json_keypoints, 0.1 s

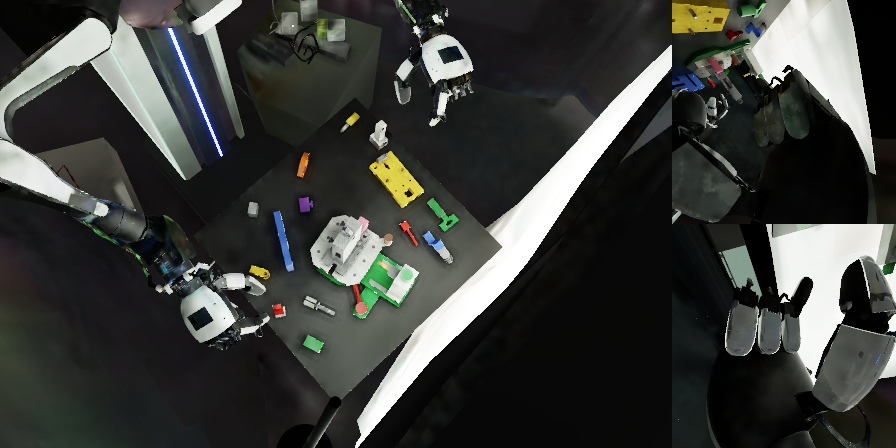R 478 -261 113, 54 80 -25, -83 55 -1, 34, tips 37 103 69, 39 44 76, 22 74 5, 36 74 -9, 47 74 -25. L 416 241 146, 9 -88 -46, 98 -1 22, 61, tips 43 -115 77, 41 -28 81, 28 -73 16, 41 -70 3, 56 -67 -11. Camera 691 -271 1244, -19 19 -96, 70 71 0
{"right": {"points": [413.4, -357.2, 143.8, 500.3, -275.6, 113.5, 455.2, -245.7, 113.0], "thumb": [37.0, 103.0, 69.4], "index": [39.4, 43.5, 75.6], "middle": [21.7, 74.2, 4.8], "ring": [36.2, 73.7, -9.3], "little": [47.1, 74.0, -25.0]}, "left": {"points": [405.3, 347.0, 201.9, 455.9, 240.6, 155.2, 376.4, 241.8, 137.5], "thumb": [42.9, -115.2, 76.9], "index": [41.1, -27.6, 81.0], "middle": [27.9, -72.7, 16.4], "ring": [41.3, -70.2, 2.7], "little": [55.8, -67.4, -11.5]}}

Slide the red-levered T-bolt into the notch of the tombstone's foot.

{"right": {"points": [417.7, -355.1, 115.5, 505.4, -275.8, 83.1, 464.3, -246.2, 83.6], "thumb": [36.9, 103.4, 69.5], "index": [39.4, 43.1, 75.8]}, "left": {"points": [405.3, 346.8, 201.9, 454.7, 240.4, 154.9, 377.5, 241.7, 137.6], "thumb": [42.8, -115.6, 77.0], "index": [41.0, -27.2, 81.0]}}
